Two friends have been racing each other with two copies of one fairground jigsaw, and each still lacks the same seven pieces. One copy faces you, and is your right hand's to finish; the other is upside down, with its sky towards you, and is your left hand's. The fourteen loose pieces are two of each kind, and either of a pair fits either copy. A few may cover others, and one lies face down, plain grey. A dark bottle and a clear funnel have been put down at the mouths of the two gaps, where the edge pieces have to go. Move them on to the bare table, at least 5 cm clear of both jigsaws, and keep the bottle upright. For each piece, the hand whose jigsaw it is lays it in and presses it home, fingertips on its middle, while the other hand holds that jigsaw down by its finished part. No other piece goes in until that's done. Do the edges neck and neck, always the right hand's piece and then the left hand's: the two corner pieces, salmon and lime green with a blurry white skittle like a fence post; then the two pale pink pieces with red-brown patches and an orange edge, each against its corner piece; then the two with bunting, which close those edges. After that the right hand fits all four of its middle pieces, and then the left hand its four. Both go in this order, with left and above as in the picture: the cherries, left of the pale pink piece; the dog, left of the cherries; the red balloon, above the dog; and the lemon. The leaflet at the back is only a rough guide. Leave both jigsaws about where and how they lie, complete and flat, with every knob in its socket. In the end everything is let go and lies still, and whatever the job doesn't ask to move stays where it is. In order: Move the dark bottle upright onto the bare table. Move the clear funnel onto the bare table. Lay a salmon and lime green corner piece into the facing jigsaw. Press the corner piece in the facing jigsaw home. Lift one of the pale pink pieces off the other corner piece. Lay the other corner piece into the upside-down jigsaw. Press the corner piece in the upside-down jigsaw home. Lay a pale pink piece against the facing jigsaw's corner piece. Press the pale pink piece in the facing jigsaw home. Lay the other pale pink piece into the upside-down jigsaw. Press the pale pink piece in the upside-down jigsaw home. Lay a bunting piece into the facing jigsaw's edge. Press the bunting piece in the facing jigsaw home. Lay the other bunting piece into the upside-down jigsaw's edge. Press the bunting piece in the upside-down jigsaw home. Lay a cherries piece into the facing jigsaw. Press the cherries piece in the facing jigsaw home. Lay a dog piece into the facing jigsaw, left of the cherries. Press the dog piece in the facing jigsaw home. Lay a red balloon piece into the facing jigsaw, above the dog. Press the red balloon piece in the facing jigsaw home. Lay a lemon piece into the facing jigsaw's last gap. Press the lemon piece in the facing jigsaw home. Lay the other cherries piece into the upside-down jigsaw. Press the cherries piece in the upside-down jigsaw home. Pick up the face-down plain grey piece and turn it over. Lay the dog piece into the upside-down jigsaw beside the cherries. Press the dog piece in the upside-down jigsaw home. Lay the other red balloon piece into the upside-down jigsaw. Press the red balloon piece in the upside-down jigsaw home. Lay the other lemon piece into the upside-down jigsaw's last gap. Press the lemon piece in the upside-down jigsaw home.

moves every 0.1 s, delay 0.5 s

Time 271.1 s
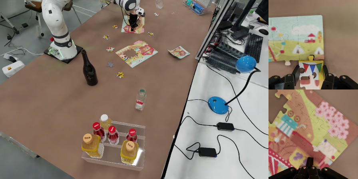C556 R509719575498600503559503420000e438584509 L513719638500600499508501600051e506554688

R497513494 L500499501
R497513494 L500499501
R497513494 L501499501
R497513494 L500499501
R497513494 L500499501
R497513494
R497513494
R497513494
R497513494
R497513494
R497513494
R497513494
R497513494
R497513494
R497513494 L501500502
R497513494 L501500502
R497513494 L501500502
R497513494 L501500502
R497513494
R497513494
R497513494
R497513494
R497513494
R497513494
R497513494 L501501500
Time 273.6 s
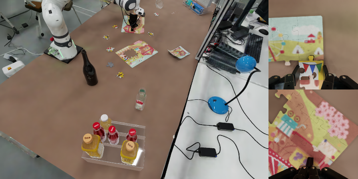C556 R509719575498600503559503420000e438584509 L513719638500600499508501600051e505554688

R497513494 L501500500
R497513494 L501500499
R497513494
R497513494
R497513494
R497513494
R497513494
R497513494
R497513494
R497513494 L500501499
R497513494
R497513494
R497513494
R497513494
R497513494
R497513494
R497513494
R497513494
R497513494
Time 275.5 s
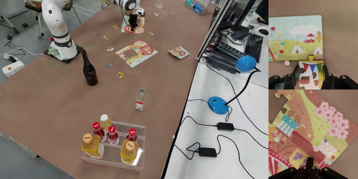C556 R509719575498600503559503420000e438584509 L514719638500600499508501600051e505554689

R497513494
R497513494
R497513494
R497513494
R497513494
R497513494
R497513494
R497513494
R497513494
R497513494
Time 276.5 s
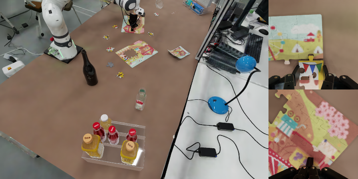C556 R509719575498600503559503420000e438584509 L514719638500600499508501600051e506554688

R497513494
R497513494 L500499500500501500514
R497513494
R497513494
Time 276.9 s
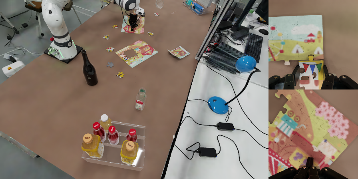C556 R509719575498600503559503420000e438584509 L514719638500600499508501600051e506554688

R497513494 L500499500500501500494
R497513494 L500499500500501500487
R497513494 L500499500500501500489
R497513494
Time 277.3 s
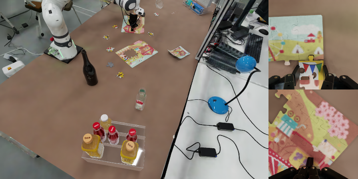C556 R509719575498600503559503420000e438584509 L513719638500600499508501600055e506554688

R497513494
R497513494
R497513494
R497513494
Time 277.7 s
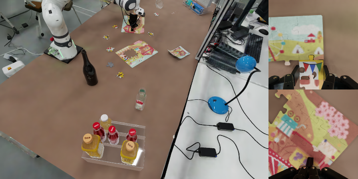C556 R509719575498600503559503420000e438584509 L513719638500600499508501600053e506554688

R497513494
R497513494 L501496500500499500505
R497513494 L501492500500499500505
R497513494 L500490501
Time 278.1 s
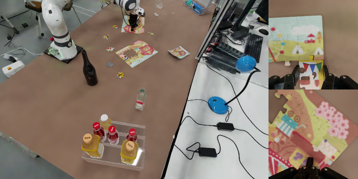C556 R509719575498600503559503420000e438584509 L513719638500600499509501600052e506554688

R497513494 L499489502
R497513494 L500491504500500499460
R497513494 L501493505500500499460
R497513494 L502496507500500499460
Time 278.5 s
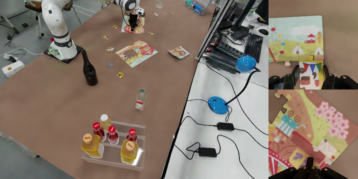C556 R509719575498600503559503420000e438584509 L513719638499600499509501600055e505554688

R497513494 L503499508500500499460
R497513494 L502500508500500499464
R497513494 L502501507500500499473
R497513494 L503502506500500499483
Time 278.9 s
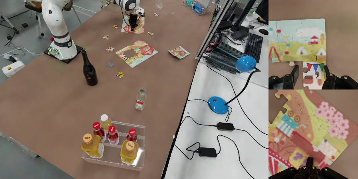C556 R509719575498600503559503420000e438584509 L512717636499600499509501600050e503553690

R497513494 L503503506500499499492
R497513494 L502504506
R497513494 L501504505
R497513494 L499504504
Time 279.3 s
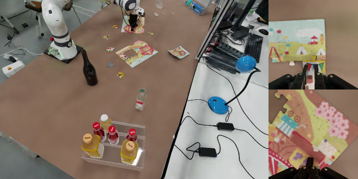C556 R509719575498600503559503420000e438584509 L512717637499600499509501600012e503552691

R497513494 L498504504
R497513494 L497504504
R497513494 L497504503
R497513494 L497504502
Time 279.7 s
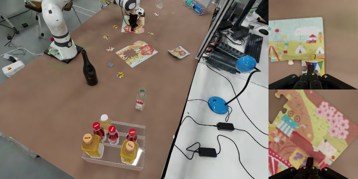C556 R509719575498600503559503420000e438584509 L513717637500600499510501599000e503552691

R497513494 L497503500
R497513494 L497501499
R497513494 L498500499
R497513494
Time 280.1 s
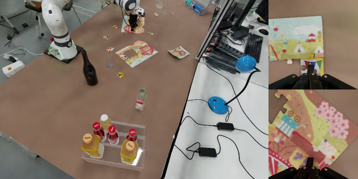C556 R509719575498600503559503420000e438584509 L513717638500600500510500600000e503552691

R497513494
R497513494 L500500500
R497513494 L500501500
R497513494 L500503500
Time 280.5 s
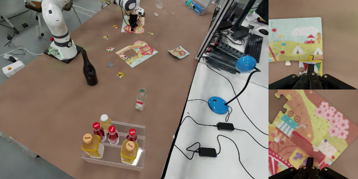C556 R509719575498600503559503420000e438584509 L513718638500600500508500600000e504553690

R497513494 L500504500
R497513494 L500504500
R497513494 L500504500
R497513494 L501503500
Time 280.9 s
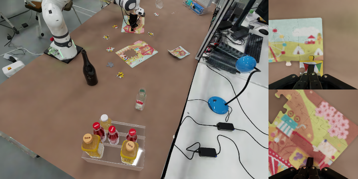C556 R509719575498600503559503420000e438584509 L513718638500600499508501600000e504553690

R497513494 L502503500
R497513494 L503503501500499500500
R497513494 L503502502
R497513494 L503502503
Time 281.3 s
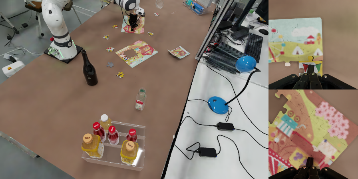C556 R509719575498600503559503420000e438584509 L512718639500600499508501600000e505553689

R497513494 L504502504501498501500
R497513494 L504502504
R497513494 L505502505
R497513494 L505502505
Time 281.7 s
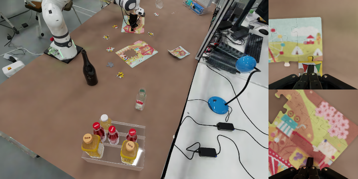C556 R509719575498600503559503420000e438584509 L513719639500600499508501600000e505553689

R497513494 L504503505
R497513494 L504503505
R497513494 L504503505
R497513494 L504503505
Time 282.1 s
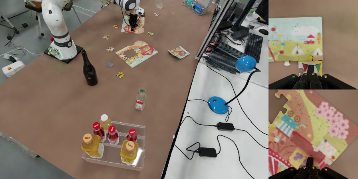C556 R509719575498600503559503420000e438584509 L513719639500600498507502600000e505553689

R497513494 L504503505
R497513494 L500500500500500500500
R497513494
R497513494
R497513494
R497513494
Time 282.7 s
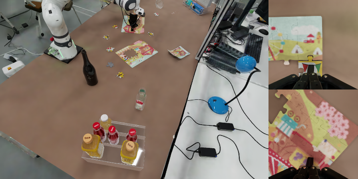C556 R509719575498600503559503420000e438584509 L513719639500600498506502600000e505553689

R497513494
R497513494
R497513494
R497513494
R497513494
R497513494
R497513494
R497513494 L500501501
R497513494 L500503501
R497513494 L499504502
R497513494 L499505503
R497513494 L499506503
R497513494 L499507504
R497513494 L499507504
R497513494 L499507504
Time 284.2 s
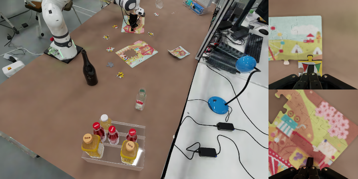C556 R509719575498600503559503420000e438584509 L513719639500600498507502600000e505553689

R497513494 L499507504502498501500
R497513494 L499507504502498501500
R497513494 L499507504502498501500
R497513494 L499507504502498501500
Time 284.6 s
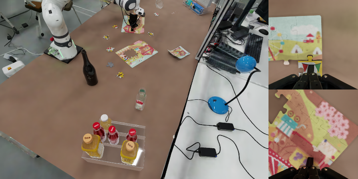C556 R509719575498600503559503420000e438584509 L513719639501600497507503600000e505553689

R497513494 L499507504502498501500
R497513494 L499507504502498501500
R499504497 L499501502502498501500
R500496500 L499496500502498501500
R500490499498500498540 L500490500502497501500
R500485499498501499540 L500485501502498501500
R493475489498502499540 L504477496502489500500
R485467478497503499540 L508470491501481499500
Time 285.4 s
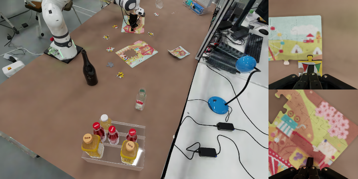C556 R509719575498600503559503420000e438584509 L513719639501600497507503600000e505553689

R470468457497504500540 L512469476501470498500
R456471438497506500540 L514470463501462498500
R445479425498507501533 L514477452501455499500
R440484421499507500524 L514484447501453500500
